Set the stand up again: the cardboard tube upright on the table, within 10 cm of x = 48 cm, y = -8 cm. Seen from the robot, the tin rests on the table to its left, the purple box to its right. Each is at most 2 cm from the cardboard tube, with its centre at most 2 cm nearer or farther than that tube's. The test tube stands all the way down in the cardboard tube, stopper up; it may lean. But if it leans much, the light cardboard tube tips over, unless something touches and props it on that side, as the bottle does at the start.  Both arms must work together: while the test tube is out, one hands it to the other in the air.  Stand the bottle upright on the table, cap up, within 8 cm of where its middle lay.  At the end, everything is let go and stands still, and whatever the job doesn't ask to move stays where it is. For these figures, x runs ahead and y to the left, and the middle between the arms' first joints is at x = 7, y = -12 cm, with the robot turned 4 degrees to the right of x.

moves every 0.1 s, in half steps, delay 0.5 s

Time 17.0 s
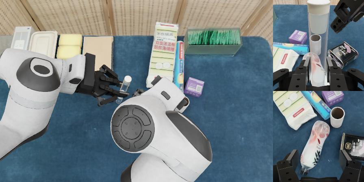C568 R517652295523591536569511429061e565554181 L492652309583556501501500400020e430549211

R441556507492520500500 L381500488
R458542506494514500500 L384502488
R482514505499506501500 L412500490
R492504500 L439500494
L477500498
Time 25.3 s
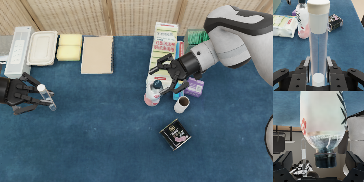C568 R519667322414533461541499409078e574567256 L435652303583555500501500400020e424550213

R549480522
R580478532499500499507
R590486534499500496507
R573510525500510475500
R554526516499522455500
R540536505503526445500
R541542501505526446500
R550552506503526448500
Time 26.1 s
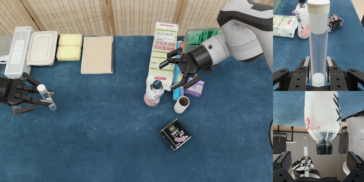C568 R531663327414534462540499408083e576567255 L435652303583555500501500400020e424550213

R551552505502526449500
R548546508502526446500
R548546508502526446500
R550548506502526446500
R554550505502526446500
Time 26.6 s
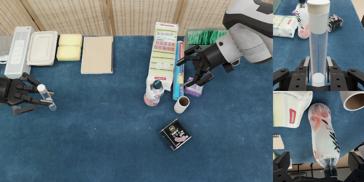C568 R546671332429568480517488402085e572561247 L435652303583555500501500400020e424550213

R552546506503526448500
R548540505502524449500
R538530504502518460500
R531526505501514470500
R516512504501508487500
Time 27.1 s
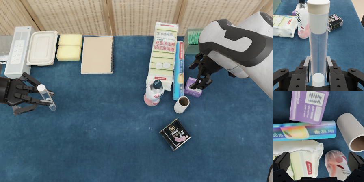C568 R560685335471596496483491402085e565557241 L435652303583555500501500400020e424550213

R507504501
hold
hold
hold
R500528500
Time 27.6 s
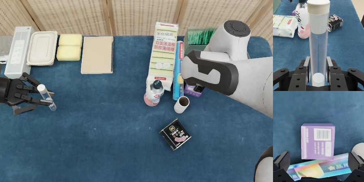C568 R568692336500600499467499406085e563558243 L435652303583555500501500400020e424550213

R500556500500502500500
R500584500
R501588501
R501564504
R500544506
R500516506500500500460
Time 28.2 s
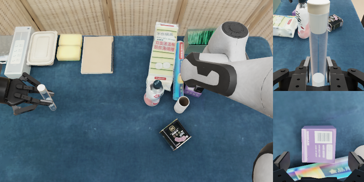C568 R569695335501600499466500406085e563559245 L435652303583555500501500400020e424550213

R500504503500500500460
R501498501500500500460
R500500500499500499460
R499500499499500499460
R500504500500500500460
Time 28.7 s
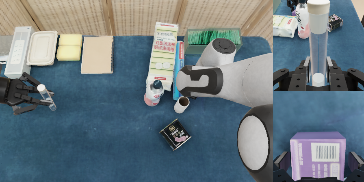C568 R569712335500600499465500406083e564566256 L435652303583555500501500400020e424550213

R500504500500500500460
R500504500500500500460
hold
hold
R500478500
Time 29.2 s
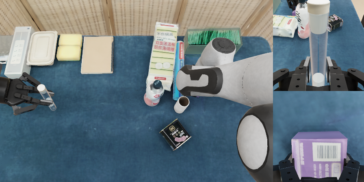C568 R569711336501600499465500406057e564566256 L435652303583555500501500400020e424550213

R500452500
R496406490
R493380479500498500490
R481382454500492500490
R472394437500490500490
R450434413499488501490
R437458401500486500490
